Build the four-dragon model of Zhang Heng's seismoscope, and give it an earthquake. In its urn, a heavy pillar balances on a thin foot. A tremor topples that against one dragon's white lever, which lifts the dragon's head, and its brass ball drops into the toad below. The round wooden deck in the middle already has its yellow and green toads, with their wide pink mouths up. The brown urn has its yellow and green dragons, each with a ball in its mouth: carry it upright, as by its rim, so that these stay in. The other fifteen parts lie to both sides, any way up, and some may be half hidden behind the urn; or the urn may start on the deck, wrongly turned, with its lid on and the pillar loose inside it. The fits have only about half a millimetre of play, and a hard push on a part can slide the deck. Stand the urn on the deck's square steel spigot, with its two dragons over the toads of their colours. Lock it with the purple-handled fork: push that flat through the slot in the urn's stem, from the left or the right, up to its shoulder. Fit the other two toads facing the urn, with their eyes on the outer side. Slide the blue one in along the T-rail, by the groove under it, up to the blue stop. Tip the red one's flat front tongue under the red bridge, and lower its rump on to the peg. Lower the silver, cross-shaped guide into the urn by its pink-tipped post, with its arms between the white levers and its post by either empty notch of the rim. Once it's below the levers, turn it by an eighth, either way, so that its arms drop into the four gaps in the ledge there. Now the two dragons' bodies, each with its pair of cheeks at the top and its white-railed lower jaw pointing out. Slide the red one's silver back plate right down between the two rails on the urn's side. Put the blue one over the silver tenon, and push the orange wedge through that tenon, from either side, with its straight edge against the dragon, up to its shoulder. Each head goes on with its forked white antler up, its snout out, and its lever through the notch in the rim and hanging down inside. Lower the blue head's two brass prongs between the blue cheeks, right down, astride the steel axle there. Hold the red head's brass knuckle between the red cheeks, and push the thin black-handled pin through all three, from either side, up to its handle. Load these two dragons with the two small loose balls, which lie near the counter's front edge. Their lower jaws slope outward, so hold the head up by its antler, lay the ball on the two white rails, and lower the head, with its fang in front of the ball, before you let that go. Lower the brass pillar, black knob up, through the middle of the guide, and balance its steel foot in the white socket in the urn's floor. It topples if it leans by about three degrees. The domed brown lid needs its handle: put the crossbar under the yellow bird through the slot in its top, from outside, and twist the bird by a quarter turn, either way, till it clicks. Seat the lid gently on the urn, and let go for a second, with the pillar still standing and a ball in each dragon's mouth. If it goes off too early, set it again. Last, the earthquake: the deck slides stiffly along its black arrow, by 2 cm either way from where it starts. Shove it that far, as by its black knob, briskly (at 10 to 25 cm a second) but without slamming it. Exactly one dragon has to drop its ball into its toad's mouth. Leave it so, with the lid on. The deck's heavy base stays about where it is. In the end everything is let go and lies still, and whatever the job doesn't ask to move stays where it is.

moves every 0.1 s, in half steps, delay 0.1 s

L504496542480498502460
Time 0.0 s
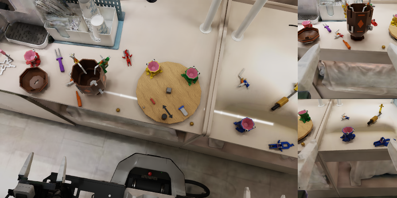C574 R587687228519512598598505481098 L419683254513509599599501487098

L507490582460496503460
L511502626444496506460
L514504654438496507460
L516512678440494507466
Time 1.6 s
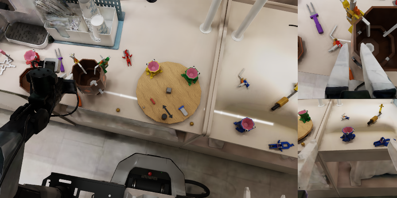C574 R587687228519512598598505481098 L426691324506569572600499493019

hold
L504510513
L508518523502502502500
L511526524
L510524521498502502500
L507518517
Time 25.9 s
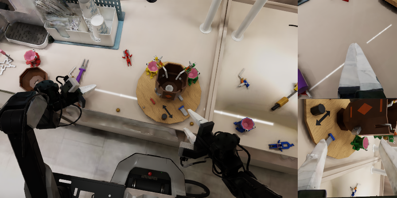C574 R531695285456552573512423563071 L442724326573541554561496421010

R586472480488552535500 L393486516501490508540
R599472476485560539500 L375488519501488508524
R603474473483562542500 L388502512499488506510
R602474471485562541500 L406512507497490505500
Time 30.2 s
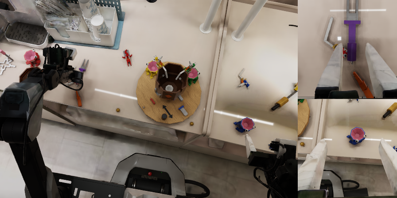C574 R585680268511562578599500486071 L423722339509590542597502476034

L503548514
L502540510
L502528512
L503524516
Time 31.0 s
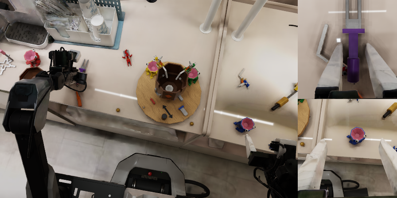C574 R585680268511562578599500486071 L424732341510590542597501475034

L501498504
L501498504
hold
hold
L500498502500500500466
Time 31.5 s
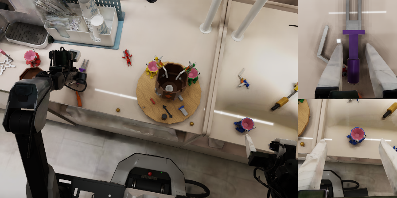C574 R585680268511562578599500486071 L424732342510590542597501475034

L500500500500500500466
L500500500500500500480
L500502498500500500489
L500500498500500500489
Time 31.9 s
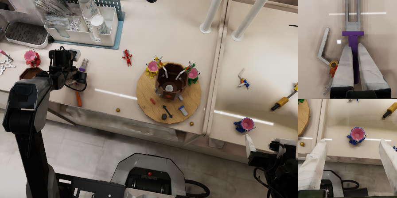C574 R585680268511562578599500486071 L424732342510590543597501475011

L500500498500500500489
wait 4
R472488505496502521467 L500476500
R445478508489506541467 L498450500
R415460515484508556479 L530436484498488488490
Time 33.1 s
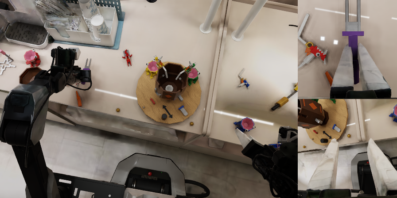C574 R563669271478572566577554466039 L438717333520589541598479498011

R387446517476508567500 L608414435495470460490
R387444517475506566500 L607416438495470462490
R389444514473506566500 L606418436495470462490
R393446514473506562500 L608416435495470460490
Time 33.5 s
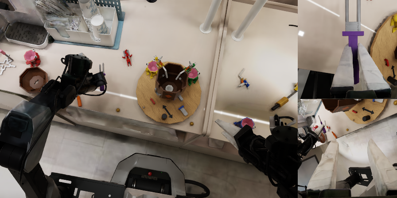C574 R543658274449565557539576448039 L459701321534583544585453524011

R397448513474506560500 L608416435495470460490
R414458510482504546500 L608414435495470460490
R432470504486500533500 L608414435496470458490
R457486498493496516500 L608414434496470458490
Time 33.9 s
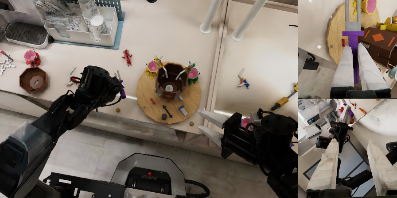C574 R528649277433552552508575434039 L479687309545575549559434547011

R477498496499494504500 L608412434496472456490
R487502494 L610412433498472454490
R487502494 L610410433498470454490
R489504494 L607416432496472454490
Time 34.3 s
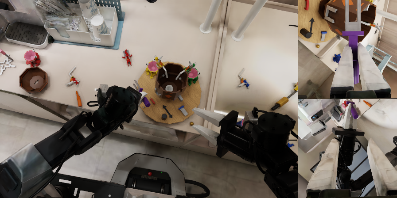C574 R527648277431551552506575434039 L500671297552562559522424561011

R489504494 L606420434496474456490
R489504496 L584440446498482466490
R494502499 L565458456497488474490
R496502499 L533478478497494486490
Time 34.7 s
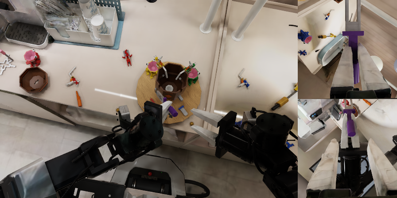C574 R526648276430551550507575434039 L515659287556549567492423564011

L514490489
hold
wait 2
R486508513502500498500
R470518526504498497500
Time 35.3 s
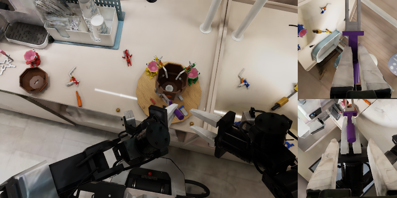C574 R525648277430551550508575435039 L517657285557548566490424564011

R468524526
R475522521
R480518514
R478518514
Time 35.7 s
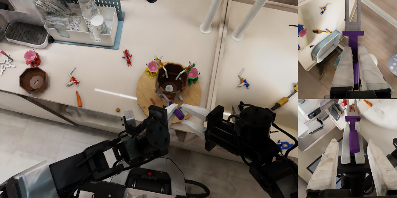C574 R519651281430551550509576436039 L517657285557548566490424564011

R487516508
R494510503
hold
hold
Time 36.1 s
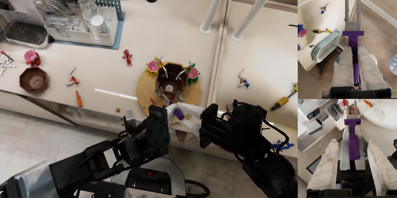C574 R517653282430551550510576436039 L517657285557548566490424564011

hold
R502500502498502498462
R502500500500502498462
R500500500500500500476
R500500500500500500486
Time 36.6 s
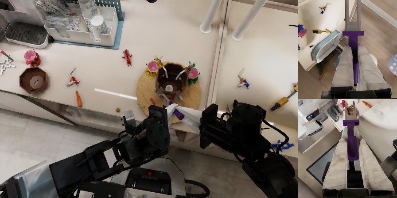C574 R518654282431552550510575435015 L517657285557548566490424564011

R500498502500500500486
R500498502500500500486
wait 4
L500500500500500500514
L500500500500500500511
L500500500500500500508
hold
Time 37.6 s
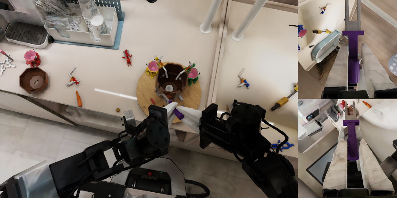C574 R518654282431552550510575435015 L517657285557548566490424564022

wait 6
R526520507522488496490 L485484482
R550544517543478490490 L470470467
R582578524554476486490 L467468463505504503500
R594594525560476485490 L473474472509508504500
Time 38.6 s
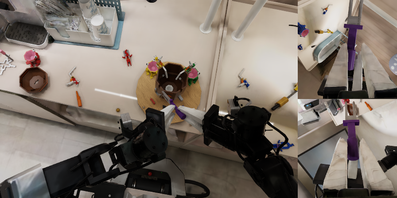C574 R523659285424542551523589462015 L513654281557548566491423563022

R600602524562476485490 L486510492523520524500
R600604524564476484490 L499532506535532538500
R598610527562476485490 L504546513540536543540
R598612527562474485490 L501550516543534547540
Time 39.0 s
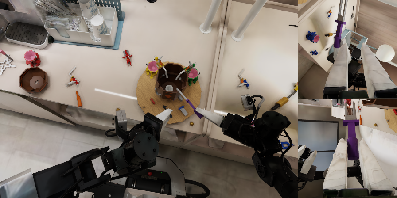C574 R539675289416524549536592517015 L512657281560547565523412542035

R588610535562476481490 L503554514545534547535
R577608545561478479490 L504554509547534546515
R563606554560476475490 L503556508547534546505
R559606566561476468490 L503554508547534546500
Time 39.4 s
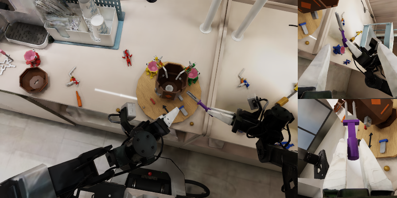C574 R551695296410516540541564565015 L513666283561544566559419501069

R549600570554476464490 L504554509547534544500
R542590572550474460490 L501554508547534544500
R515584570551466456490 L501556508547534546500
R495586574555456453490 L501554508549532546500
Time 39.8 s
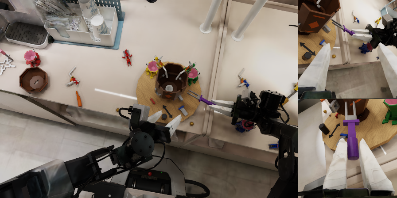C574 R557711306409525532538528588015 L514676285563542565576450458069

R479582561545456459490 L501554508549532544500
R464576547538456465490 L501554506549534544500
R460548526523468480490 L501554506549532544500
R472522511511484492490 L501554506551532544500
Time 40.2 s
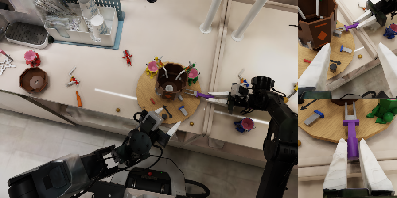C574 R554723315410538520522501598015 L515684286566538564571497429069

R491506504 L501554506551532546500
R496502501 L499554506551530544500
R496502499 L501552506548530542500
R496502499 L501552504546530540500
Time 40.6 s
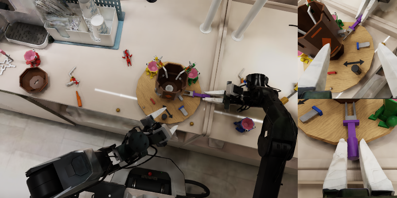C574 R554724315409538519520499598015 L516693287570536562546545423069

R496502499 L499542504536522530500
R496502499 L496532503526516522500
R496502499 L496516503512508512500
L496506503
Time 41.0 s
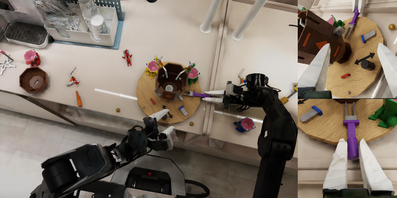C574 R553724315410538519520498598015 L516700287571536560526566430069

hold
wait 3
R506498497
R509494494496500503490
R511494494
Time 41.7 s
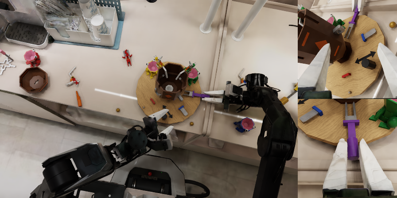C574 R553723314409538518519500598015 L516700288571536561526566430069

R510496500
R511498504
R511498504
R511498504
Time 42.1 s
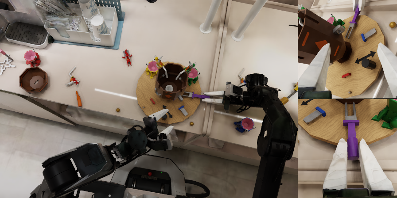C574 R553723314409538517519500598015 L516700288571536561526566430069

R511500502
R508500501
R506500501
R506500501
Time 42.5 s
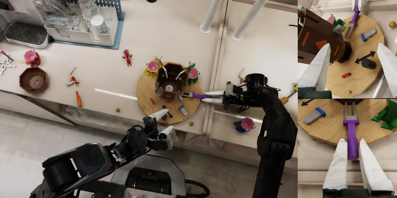C574 R553723314409538517519500598015 L516700288571536561526566430069

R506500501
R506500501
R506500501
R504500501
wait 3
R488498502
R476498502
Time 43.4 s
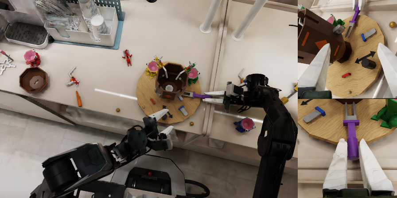C574 R554723315409538518520500598015 L516700288571536561526566430069

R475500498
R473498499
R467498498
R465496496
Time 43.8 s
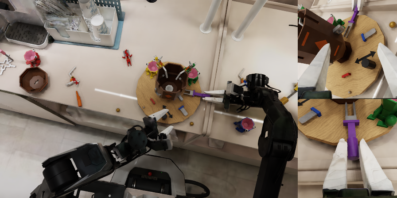C574 R553723316410537520522500597015 L516700288571536561526566430069

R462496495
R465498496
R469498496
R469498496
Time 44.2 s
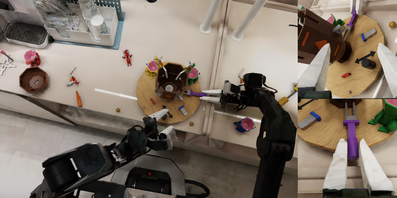C574 R550723316409537520522500598015 L516700288571536561526566430069

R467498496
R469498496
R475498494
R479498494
